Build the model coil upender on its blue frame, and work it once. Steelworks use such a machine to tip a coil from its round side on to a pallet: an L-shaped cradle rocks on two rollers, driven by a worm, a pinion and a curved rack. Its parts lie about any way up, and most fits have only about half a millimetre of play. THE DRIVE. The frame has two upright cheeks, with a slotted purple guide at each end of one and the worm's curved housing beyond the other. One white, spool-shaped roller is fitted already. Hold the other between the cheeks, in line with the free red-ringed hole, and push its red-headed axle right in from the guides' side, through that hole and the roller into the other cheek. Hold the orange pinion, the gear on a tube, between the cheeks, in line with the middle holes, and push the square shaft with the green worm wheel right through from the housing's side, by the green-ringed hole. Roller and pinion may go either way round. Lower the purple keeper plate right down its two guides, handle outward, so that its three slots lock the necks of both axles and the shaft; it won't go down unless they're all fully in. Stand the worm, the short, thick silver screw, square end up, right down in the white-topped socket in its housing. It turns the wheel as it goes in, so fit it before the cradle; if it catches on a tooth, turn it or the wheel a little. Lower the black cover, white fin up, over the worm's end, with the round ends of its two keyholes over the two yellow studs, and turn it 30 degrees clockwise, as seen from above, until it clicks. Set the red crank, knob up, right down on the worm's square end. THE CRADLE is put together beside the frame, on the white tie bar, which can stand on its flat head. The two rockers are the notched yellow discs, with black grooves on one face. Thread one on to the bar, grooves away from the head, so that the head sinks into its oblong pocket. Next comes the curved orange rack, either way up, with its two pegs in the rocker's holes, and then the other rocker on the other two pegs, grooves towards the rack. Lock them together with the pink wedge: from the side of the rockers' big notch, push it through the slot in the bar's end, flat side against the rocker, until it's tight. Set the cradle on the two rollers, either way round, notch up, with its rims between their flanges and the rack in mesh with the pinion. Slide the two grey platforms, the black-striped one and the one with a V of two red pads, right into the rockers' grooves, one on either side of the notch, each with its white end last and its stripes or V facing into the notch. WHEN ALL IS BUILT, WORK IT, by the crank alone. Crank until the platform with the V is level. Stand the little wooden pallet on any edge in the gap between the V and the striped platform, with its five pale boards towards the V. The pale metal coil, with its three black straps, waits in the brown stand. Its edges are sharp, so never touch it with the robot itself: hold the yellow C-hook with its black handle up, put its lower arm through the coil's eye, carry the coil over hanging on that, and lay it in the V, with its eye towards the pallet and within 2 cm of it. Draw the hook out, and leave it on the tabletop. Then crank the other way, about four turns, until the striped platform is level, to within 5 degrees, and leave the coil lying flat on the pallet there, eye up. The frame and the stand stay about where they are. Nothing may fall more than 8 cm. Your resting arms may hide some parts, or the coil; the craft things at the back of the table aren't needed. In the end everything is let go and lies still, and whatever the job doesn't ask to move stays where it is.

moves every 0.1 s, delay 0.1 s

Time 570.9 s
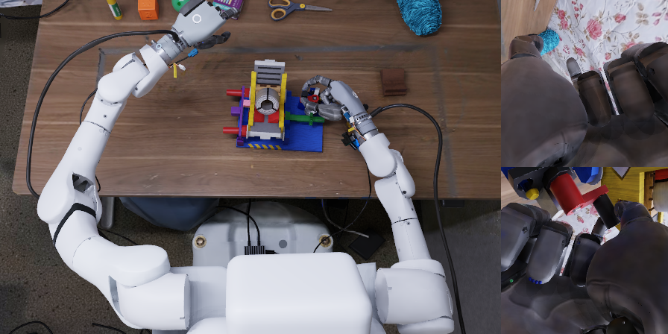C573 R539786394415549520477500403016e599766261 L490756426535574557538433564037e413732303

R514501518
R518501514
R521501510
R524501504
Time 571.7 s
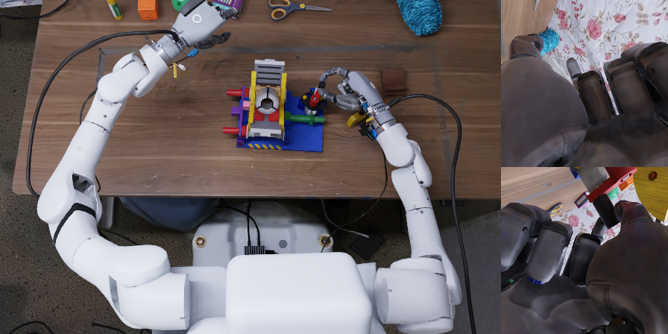C573 R552786399416549521476500403016e604764266 L490756426535574557538433564037e413732303

R509501482
R503501480
R499501479
R493501481
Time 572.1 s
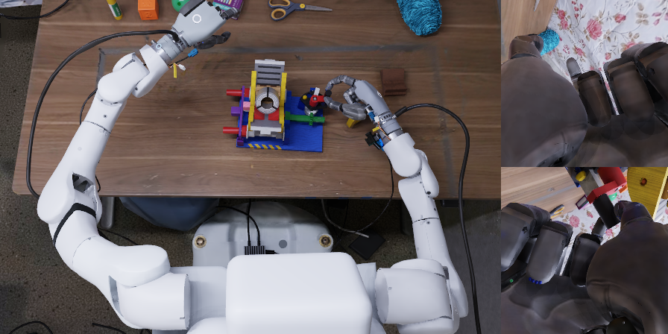C573 R555786392416549521476500403016e606763260 L490756426535574557538433564037e413732303

R489501483
R484501486
R481501489
R478501495
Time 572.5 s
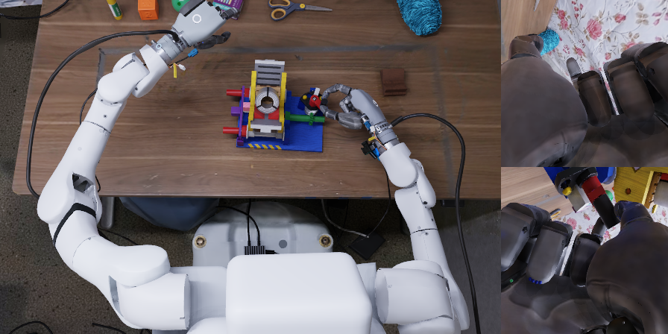C573 R551786387416550521476501403016e605763254 L490756426535574557538433564037e413732303

R476501499
R478501505
R481501510
R486501515
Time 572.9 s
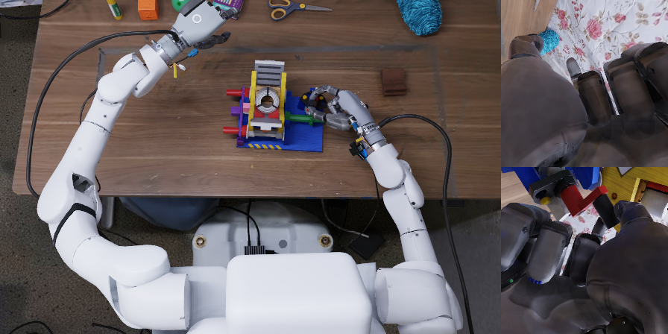C573 R544786386416550521476501403016e603764254 L490756426535574557538433564037e413732303

R490501518
R497501520
R501500522
R508500521
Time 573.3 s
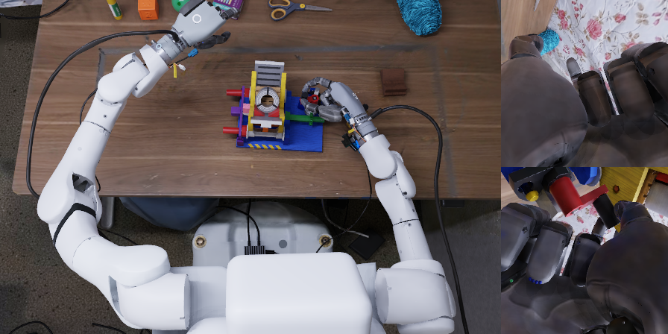C573 R539786393415549520477500403016e600766260 L490756426535574557538433564037e413732303

R512501519
R517501515
R520501512
R524501507
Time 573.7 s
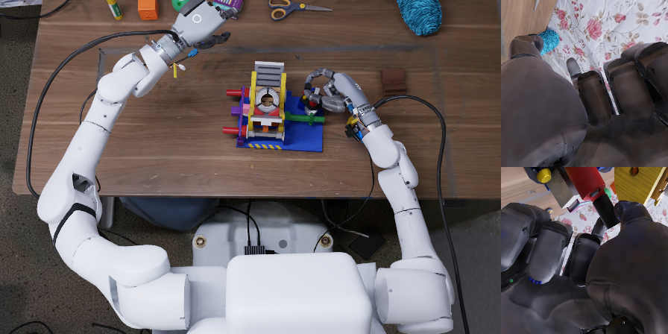C573 R542786399415549520477500403015e601765266 L490756426535574557538433564037e413732303

R527501503
R523501496
R519502491
R515502486
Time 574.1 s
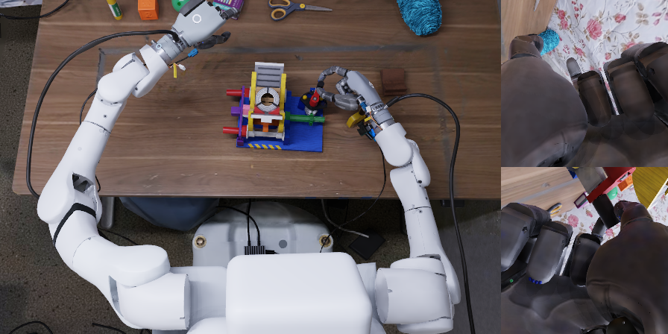C573 R551786400416549521476500403015e604764267 L490756426535574557538433564037e413732303

R512501483
R506501488
R502501489
R500501488
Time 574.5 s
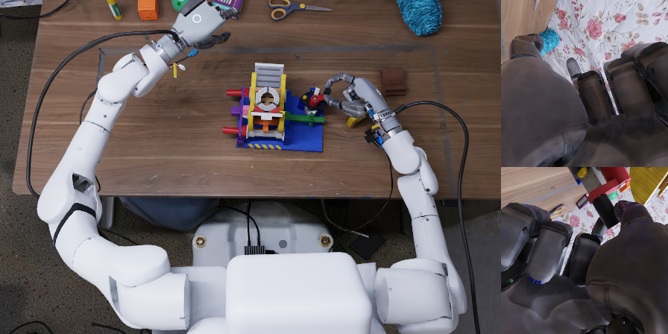C573 R555786395416549521476500403015e606763262 L490756426535574557538433564037e413732303

R500501487
R500501491
R498501494
R497500494
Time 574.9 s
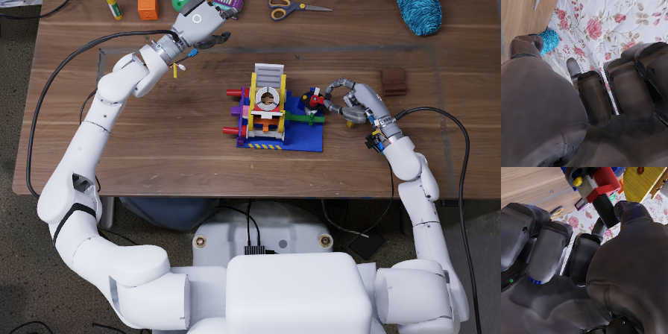C573 R555786391416549521476500403015e606763258 L490756426535574557538433564037e413732303

R496500493
R495500493
R495501493
R496501494
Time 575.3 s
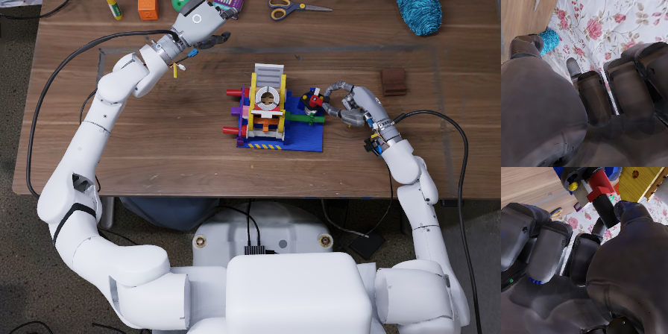C573 R553786389416550521476500403015e606763256 L490756426535574557538433564037e413732303

R498500497
hold
hold
hold
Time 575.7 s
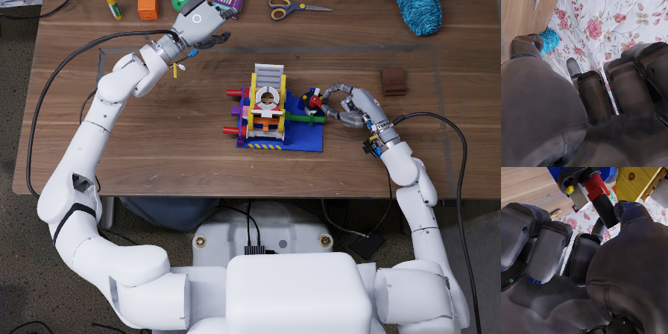C573 R553786388416550521476500403015e606763255 L490756426535574557538433564037e413732303

R493501496
R486500492
R480500493
R476501496
R477501503
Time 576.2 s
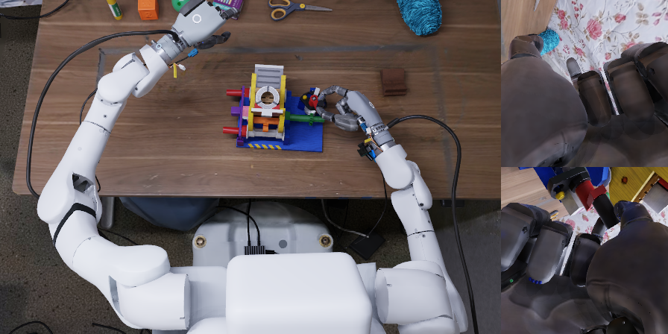C573 R549786386416550521476501403015e605763253 L490756426535574557538433564037e413732303

R479501508
R484501514
R488501517
R494500520
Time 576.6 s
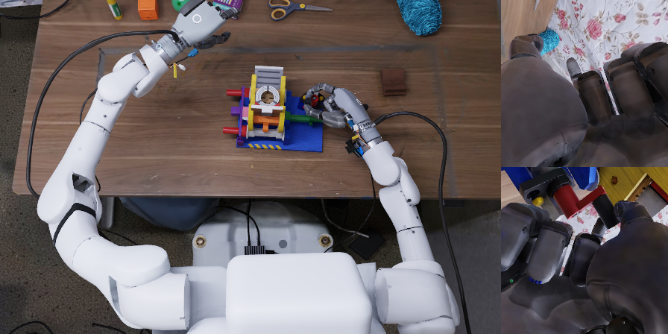C573 R541786388416549520477500403015e602765255 L490756426535574557538433564037e413732303

R499500522
R505501522
R510501521
R516501518
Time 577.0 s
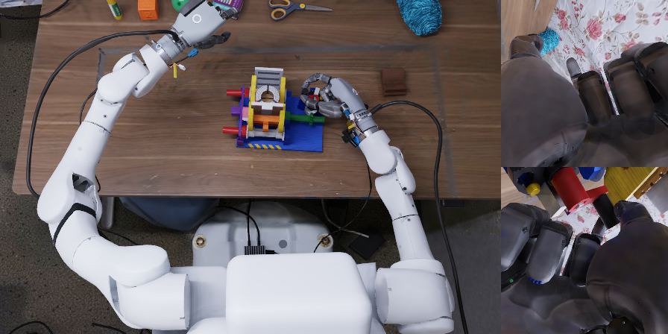C573 R540786396415549520477500403015e600766263 L490756426535574557538433564037e413732303

R519501515
R523501510
R527501506
R525502499
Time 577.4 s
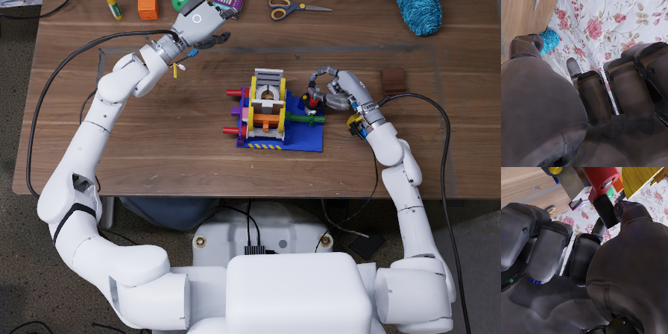C573 R546786400415549520477500403015e602765267 L490756426535574557538433564037e413732303

R520502493
R516501488
R513501486
R508501489
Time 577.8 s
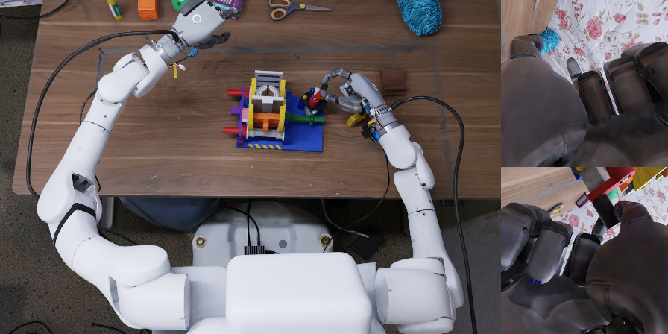C573 R553786398416549521476500403015e605764265 L490756426535574557538433564037e413732303

R504501490
R502501490
R501501491
R501501492
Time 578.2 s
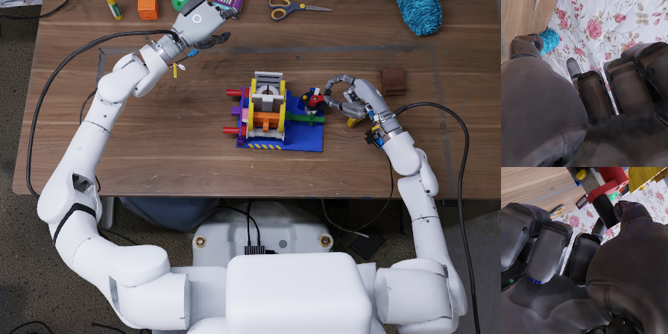C573 R555786394416550521476500403015e606763261 L490756426535574557538433564037e413732303

R501501493
R499501493
R499501493
R499501494
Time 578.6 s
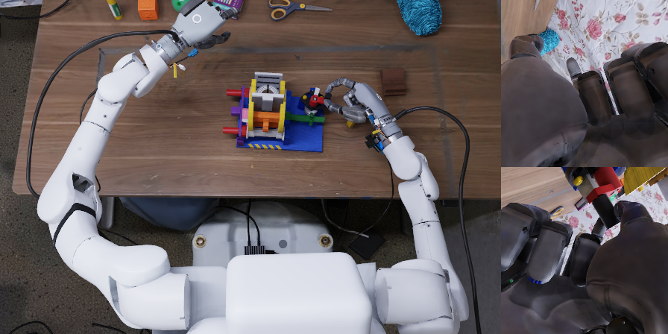C573 R555786392416549521476500403015e606763259 L490756426535574557538433564037e413732303

R499501497
R500500499
hold
hold
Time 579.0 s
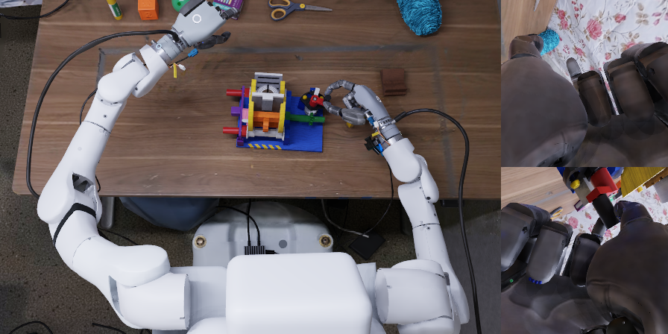C573 R554786390416549521476500403015e606763258 L490756426535574557538433564037e413732303

R501501500500500500514
R501501500500500500507
hold
hold
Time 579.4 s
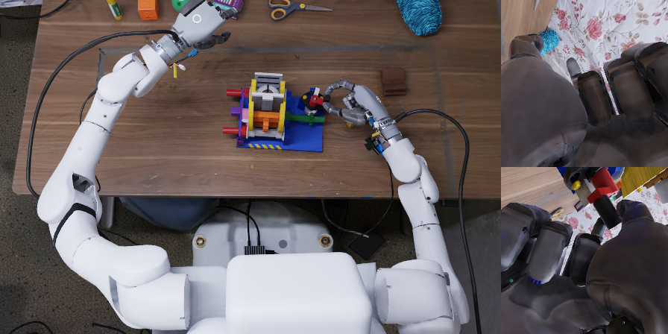C573 R554787390416549521476500403019e606763257 L490756426535574557538433564037e413732303

hold
hold
R500499500500500500514
R500499500500500500514
R500499500500500500507
